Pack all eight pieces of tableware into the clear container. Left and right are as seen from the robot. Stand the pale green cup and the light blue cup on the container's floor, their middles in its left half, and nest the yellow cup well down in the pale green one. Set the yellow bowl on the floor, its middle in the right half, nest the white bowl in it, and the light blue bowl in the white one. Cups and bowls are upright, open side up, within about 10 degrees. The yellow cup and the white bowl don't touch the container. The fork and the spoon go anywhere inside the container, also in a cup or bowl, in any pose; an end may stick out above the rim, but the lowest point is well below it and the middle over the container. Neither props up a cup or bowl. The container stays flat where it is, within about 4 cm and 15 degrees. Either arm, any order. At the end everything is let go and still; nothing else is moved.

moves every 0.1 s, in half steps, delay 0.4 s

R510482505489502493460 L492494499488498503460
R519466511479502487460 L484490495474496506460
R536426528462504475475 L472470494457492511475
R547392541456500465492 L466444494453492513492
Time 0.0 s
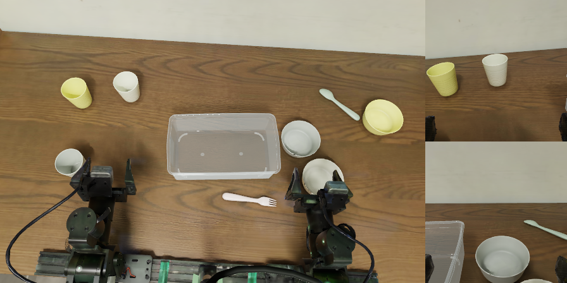C568 R565682303505507600600502495093 L439685310499511599599510500093

R563394570447496461500 L462444501447494514500
R572410587445490460500 L460452505445494514500
R585448604446484466500 L459466513443498510500
R598474612446480470500 L455472517442498506500
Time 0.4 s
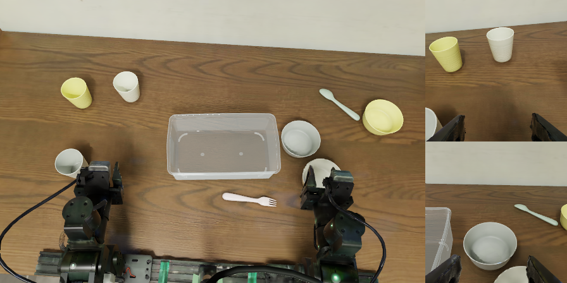C568 R571679305510528595599495491049 L435688308494535594599512502049

R606508607450478475500 L451480521444500502500
R607528603457476481500 L449486523444502498500
R606548591461474487500 L448494526443502492500
R606566583463474492500 L446502528445502490500
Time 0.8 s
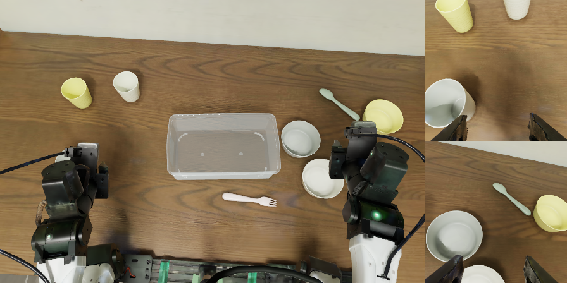C568 R585672319516562577598479497047 L428685307487569572599517502047

R603578573466474496500 L450532531455504489500
R603586569468474498500 L452558535465506490500
R583592567478476498500 L470564526480506493500
R565598568486480497500 L484554523494506496500
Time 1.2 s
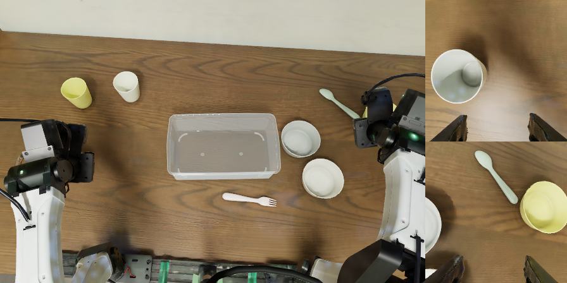C568 R604682334514583555596476512047 L419688308489593536599512500047

R538580554494484496500 L491524519
R523558545502490496500 L498516502
R514520531506494496500 L498508502
R510498523506496496500 L498506504
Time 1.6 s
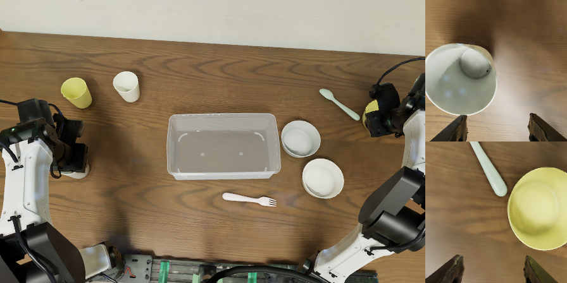C568 R619700344508593537595482525047 L413698312494599515600507497047

R507494518506496496500 L498506502
R509494517506496496500 L498506504
R509494515504496498500 L500504502
R507494514 L500504502
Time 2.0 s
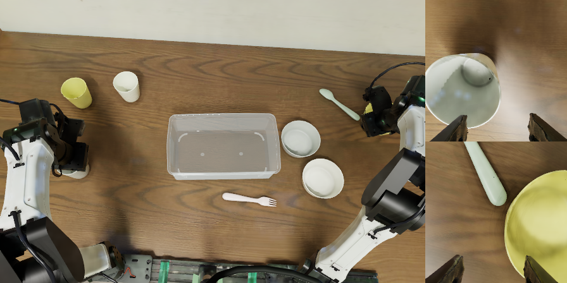C568 R622711348506594534594483529047 L412700313494599516600507496047

R505496512
R500498506
hold
hold
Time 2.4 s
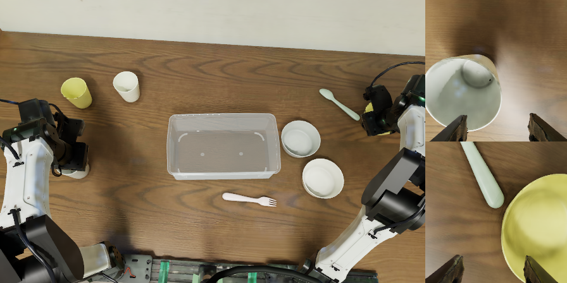C568 R623711349507593535594482529047 L412701313494599516600506496047

hold
hold
hold
hold
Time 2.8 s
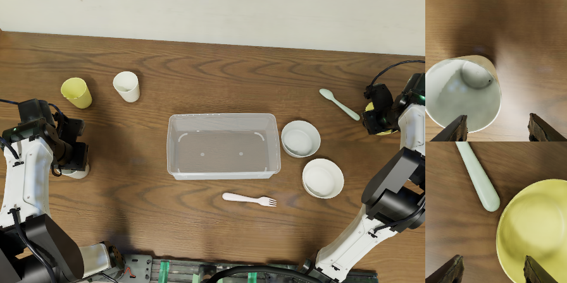C568 R623710350507593536593481530047 L412701313495599516600506495047

R508516499 L482494501
R518532499 L466488504500502500500
R520550505 L429470513500506500500
R520562507 L402448527504512502500
R513556507 L374436535506516504500
R506546504 L368434535506522504500
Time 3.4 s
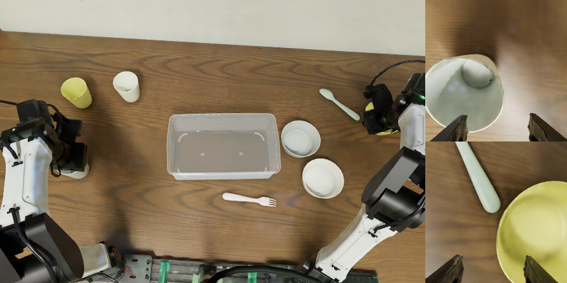C568 R623711351507593537593481531047 L411701313495599515600505496047

R504530504 L382472538506522504500
R504520504 L403510541506522504500
R502512502 L448536532504518502500
R502506502 L474538526504512502500
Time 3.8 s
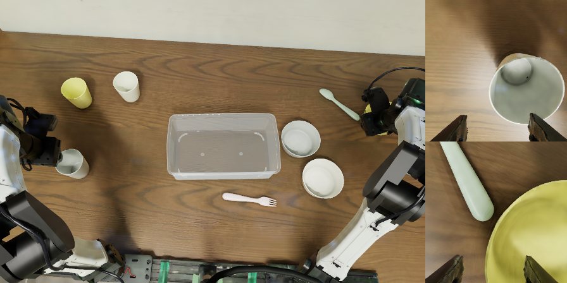C568 R626720353507593536593481531047 L393696315497599514600504496047

L493516517504508502500
L502508506
L506504504
L504502504
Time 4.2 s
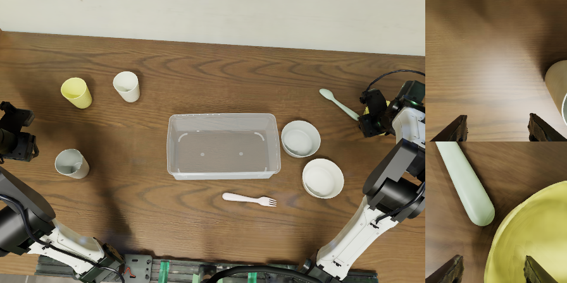C568 R627723353507593536593482531047 L378699320497599515599505489047

R502502500500500498460 L504502504
R500504498500500500460 L504502504
R500504498500500500478 L504502504
R500504496500500500495 L504500502
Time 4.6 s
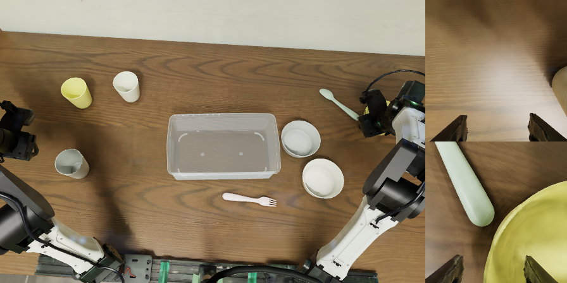C568 R627723354507593536593481531047 L377701321496599517599506487047

R498504496500500500495 L502500502
R498504494498500500495
R506442504508500495495
R515378517517500489495
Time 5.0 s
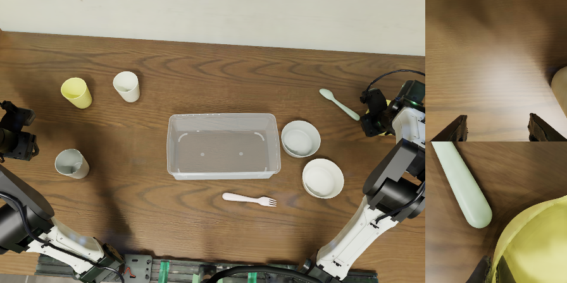C568 R627723354507593537593481531006 L378701321497599517599505487047

R500334504517502489495
R488296497521502487495
R443314486517506489495
R404356476510508493495
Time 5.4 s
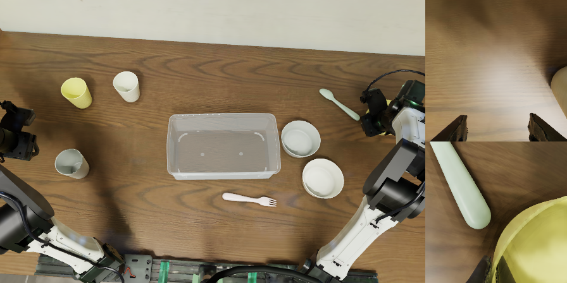C568 R627722354507593536593481531006 L378701321497599517599505487047

R361416465496512500495
R343460457486514505495
R347458456490520503495
R357436462498524498495
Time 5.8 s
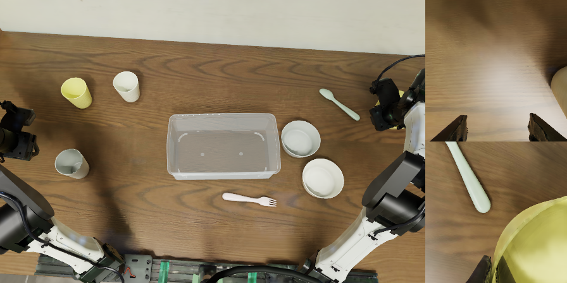C568 R622701351509591540593478529006 L378701321497599517599505487047

R359418465504526494495
R361418465506528494495
R359434463506528494495
R361446465506530494495
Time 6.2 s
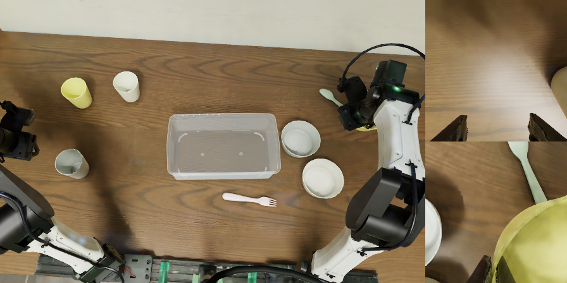C568 R595695346506595532594484531006 L378701321497599517599505487047

R361454465508532493495
R362452471510532495495
R360452479516534495495
R359460486516534497495
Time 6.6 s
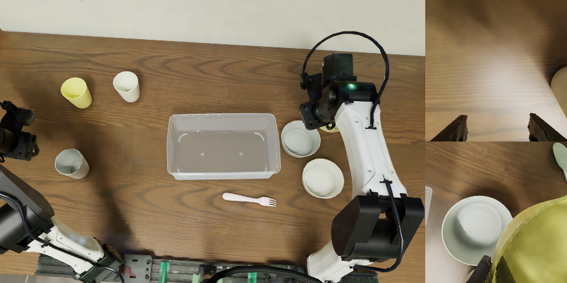C568 R567687341508595529595483528006 L378701321497599517599505487047

R359484484512534497495
R359494484510532495495
R381520490512530497495
R404546497514528499495
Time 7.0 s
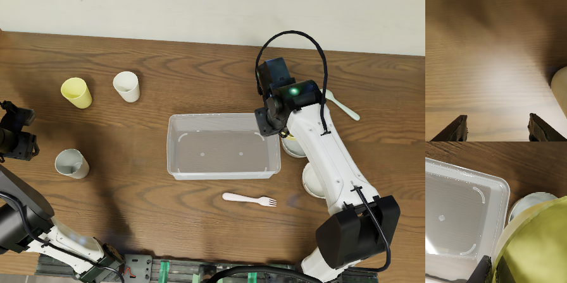C568 R540684334512596527596481522006 L378701321497599517599505487047

R452552503512524499495
R486552505510518495495
R508530501508514493495
R512512501506510494495
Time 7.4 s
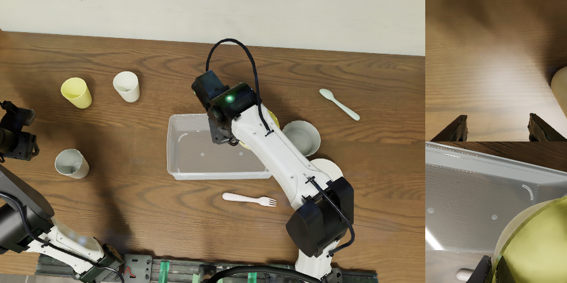C568 R515688329516596525597480515006 L378701321497599517599505487047

R508498501508506493495
R506496504508504493495
R508496501506504494495
R508496501506504494495
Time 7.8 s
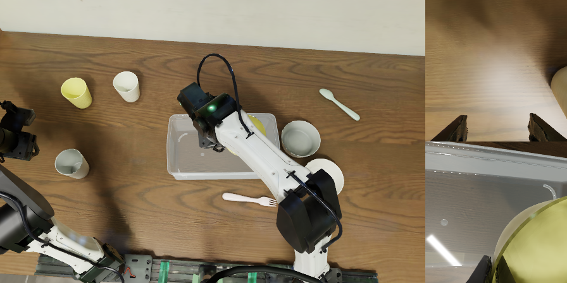C568 R511696330517595525598481508006 L378701321497599517599505487047

R506496502506502496495
R504496500
R502494500
R500492500
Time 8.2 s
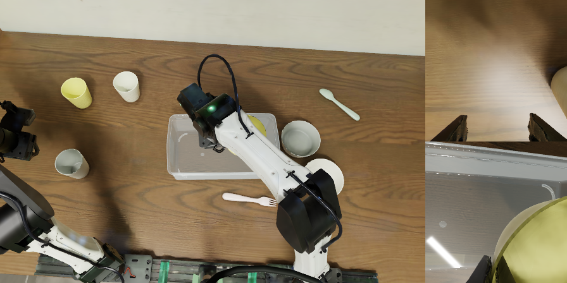C568 R511696330518595526598480506006 L378701321497599517599505487047

R498492500
R498494500
R498494500
R500494500
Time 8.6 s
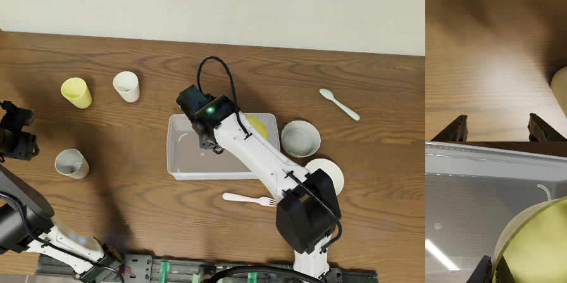C568 R512697330520594527597478505006 L378701321497599517599505487047

R500494500
R500494500
R500514502 L504484500
R500536504 L506466498498498498500
R502574502498500502495 L535444488487492493500
R504604500496500502495 L561432482479486487500
R508604495494500500495 L573474483477482488500
R510598493492500499495 L567518487477480492500
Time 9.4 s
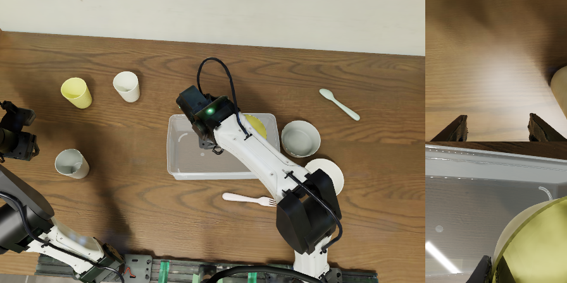C568 R511698331519594529598479505006 L378700320498599516599504487047

R508582493490500497495 L543544485484482495500
R507574491488500495495 L527554484488486499500
R508562493488500497495 L507536487492490503500
R508552495490500497495 L505516490494494502500
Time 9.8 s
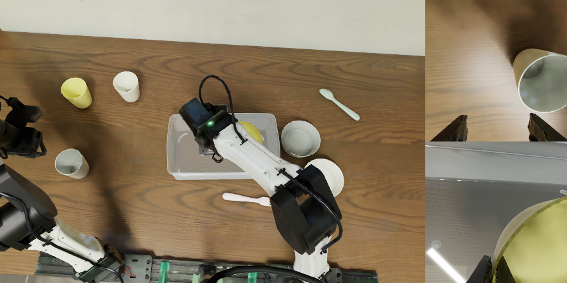C568 R510710331516593532598482504006 L388694318507600505599494489047

R508542495490500497495 L504506494496496502500
R508538493490500497495 L504506494
R508534495492500497495 L504506494
R508534495492500497495 L504506494
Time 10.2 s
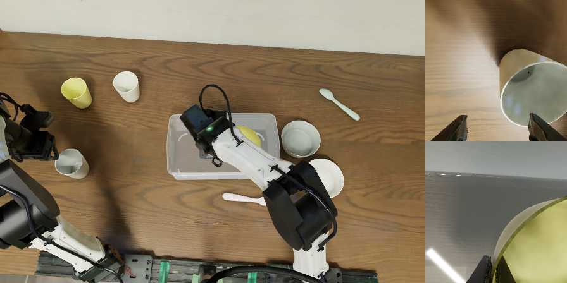C568 R511717331517593532598481504006 L393700316509600500599491495047

R508532495492500497495 L502504496
R508532495490500497495
R506526496492500499495
R502514498
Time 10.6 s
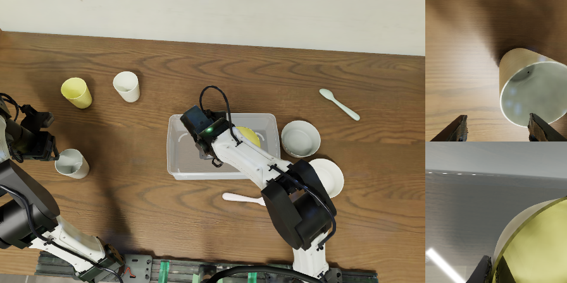C568 R511718331517593532598481504006 L393701316509600499599491495047

R502504500498498500519
R502500500498498500519
R489466517509498507514
R474432534517500515500
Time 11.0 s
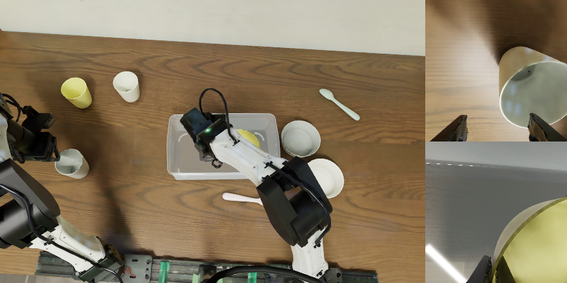C568 R511722330518594529598480504006 L393701315509600498600491496047

R474414528517500513500
R475396522517500513500
R482362501515500511500
R483332489515500511500
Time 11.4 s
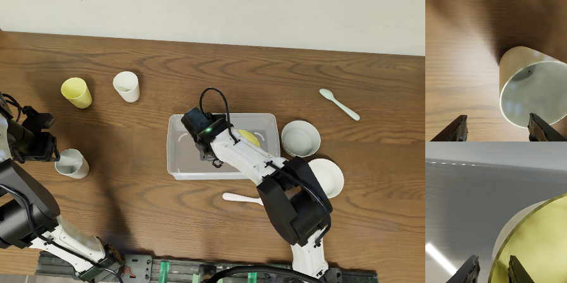C568 R511722330518594528598480505024 L393701315509600498600491497047

R510334473521494509500
R533352456525488508500
R583402428524480500522
R622450413521474491522
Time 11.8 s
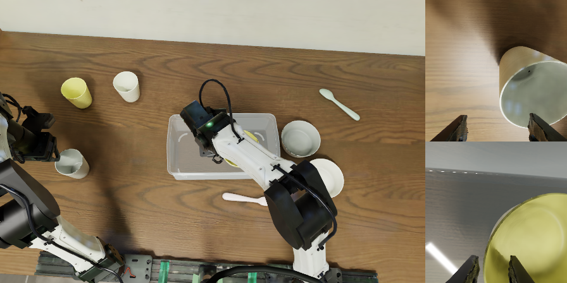C568 R511712330517594528598480505024 L393701315509600498600491497047

R639474414519470491510
R645472424518468493500
R639480426510466493500
R629492423504464494500
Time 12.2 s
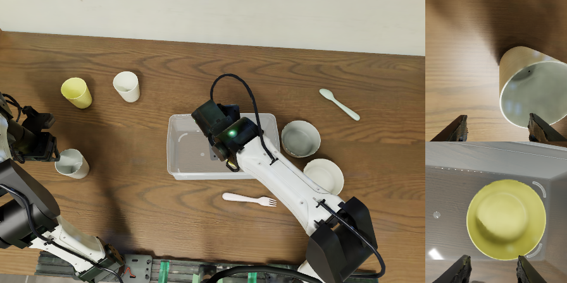C568 R519693321511592538598484510041 L393701315509600498600491497047

R621516422491462493500
R617532420483460493500
R589562446481460493500
R560586472484460495500
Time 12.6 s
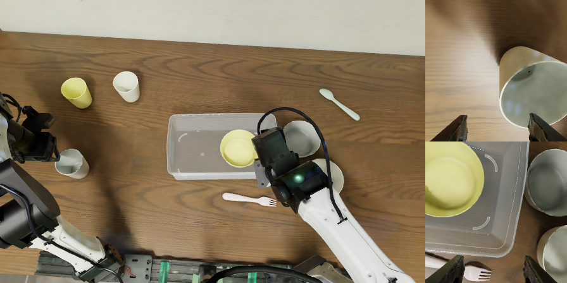C568 R545691308509588546597481517046 L393701315509600498600491497047

R522582499490466499500
R501568508494474500500
R489534509498482502500
R490512501500490502500
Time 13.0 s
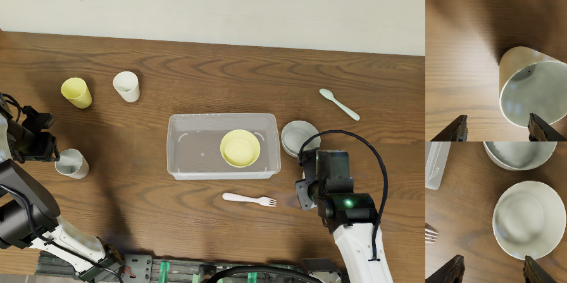C568 R568698297510591540594479526046 L393701315508600498600492496047

R492500501502494504500
R492496503
R492496503
R494496502
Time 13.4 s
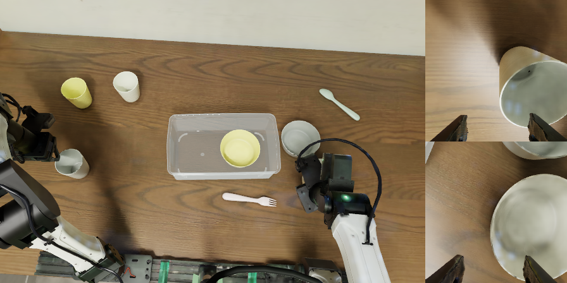C568 R570709298507593536590479538046 L393701315508600498600492496047

R496496502
R496496500
R498496500
hold
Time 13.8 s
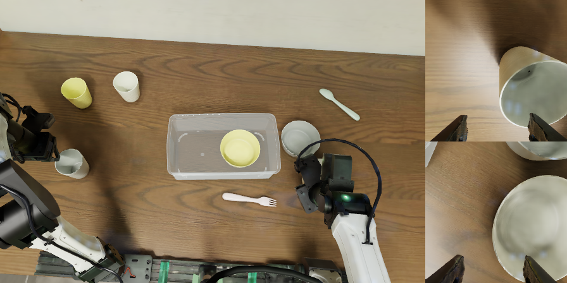C568 R570709298505593536590480539046 L393701315508600498600492496047

hold
hold
hold
L506514496
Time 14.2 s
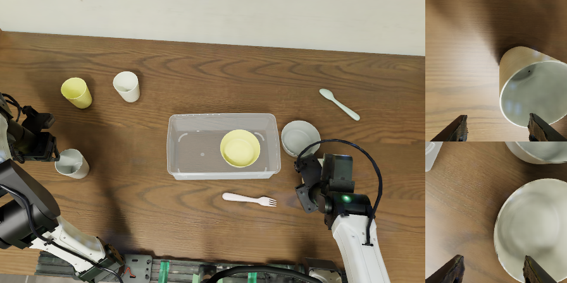C568 R569708298504593537590480539046 L393701315508600498600492496047

L512530493
L515546491
L514556493
L510548493
L508538495
L506528498
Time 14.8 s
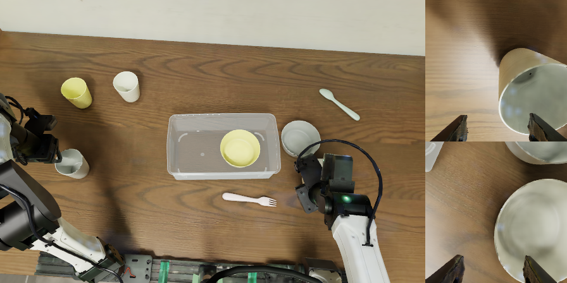C568 R569708298504593537590480539046 L394704315508600499600492496047

L504524498
L504520498
L502516496
L502514498
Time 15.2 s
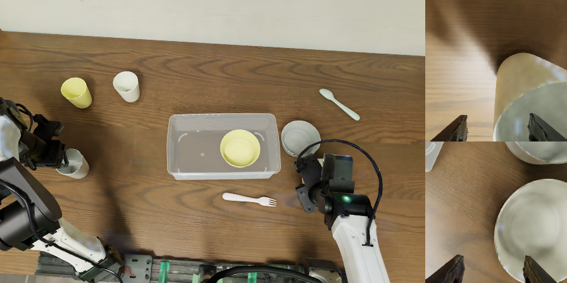C568 R569708298504593537590480539046 L395711315507600500600493495047

L502512498
L502512498
L502512498
L502512498496498498460
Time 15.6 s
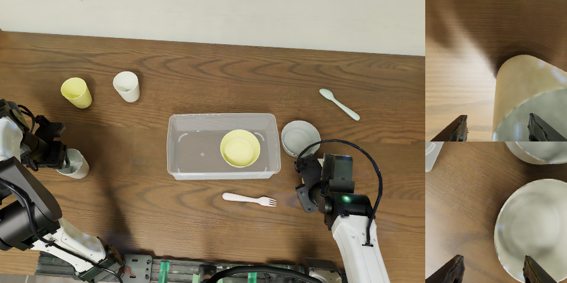C568 R569708298504593537590480539046 L395712315507600500600493495047

L502512498496498498460
L502510498496500498477
L502508498498500498495
L502508498
L502508498
L502508498
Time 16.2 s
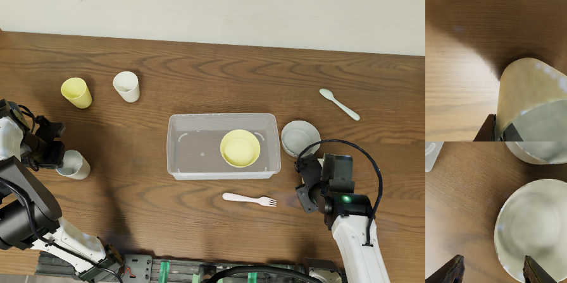C568 R569708298504593537590480539046 L395713315507600499600493496006

L493466511506500504496
L484424523513500509496
L494382524515500509496
L504348528517500511496
L546350525515496507496
L578358527517494507496
L610384529514490505496
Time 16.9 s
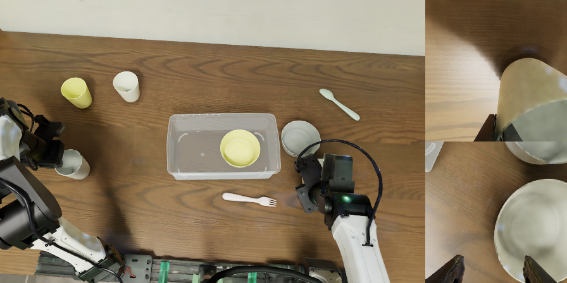C568 R569708298504593537590480539046 L395710315508600498600492496005

L624402530512486501496
L633406533514482501496
L633404537518480503496
L637404539522478502496
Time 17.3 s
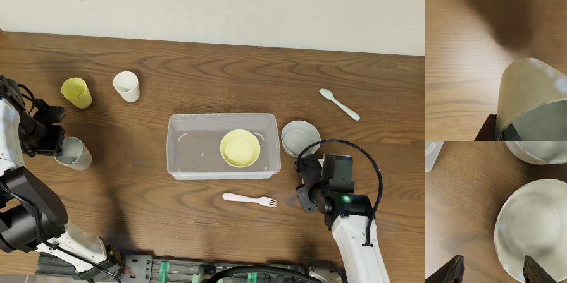C568 R569708298504593537590480539046 L405693317508600497600492495005

L639406539524476502496
L641418537524474500496
L641432537520472499496
L641454535514472499496
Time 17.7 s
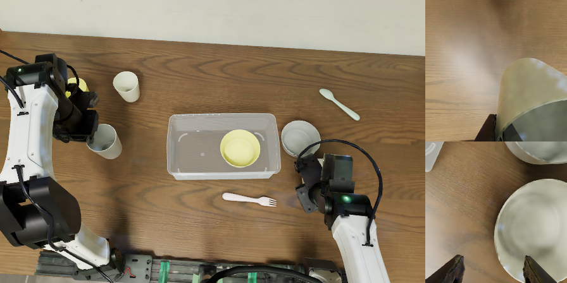C568 R569708298504593537590480539046 L428684323507600496600492495005

L639470537512472501496
L637480537512474501496
L635484537514474503496
L602518531502476502496
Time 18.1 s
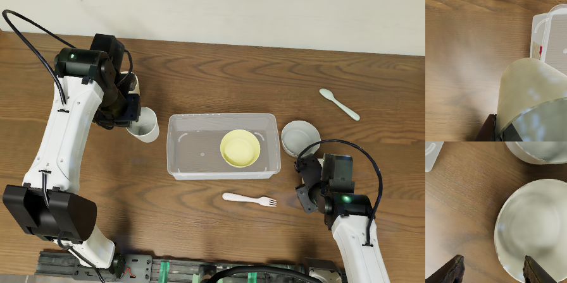C568 R569708298504593537590480539046 L455675330507600505600493499005

L574550523492480501496
L531554516488484499496
L511540511492488497496
L501506508500492494496
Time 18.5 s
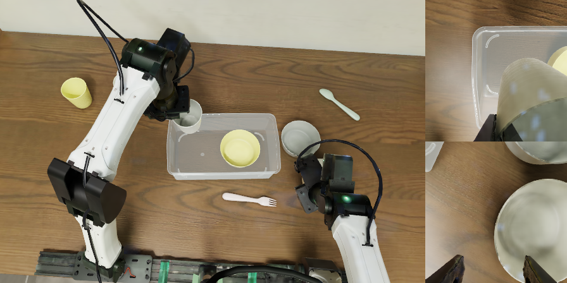C568 R569708298504593537590480539046 L481677335507600507600493505005

L496492502500496496496
L494486502
L494484504
L494482504
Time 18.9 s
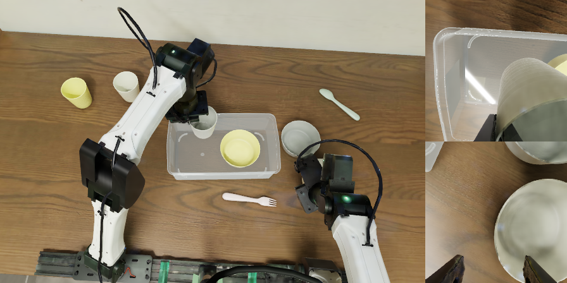C568 R569708298504593537590480539046 L488689337504600499599496511005

L494480504506498498496
L496482504506498498496
L494482502
L494482502
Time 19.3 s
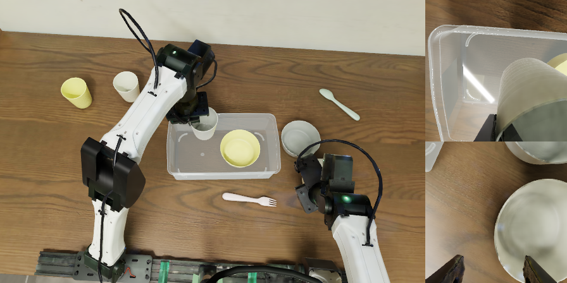C568 R569708298504593537590480539046 L489690336505600497599496512005

L496482502
L496482502
L498482502
L498484502
L500488502
L500492502
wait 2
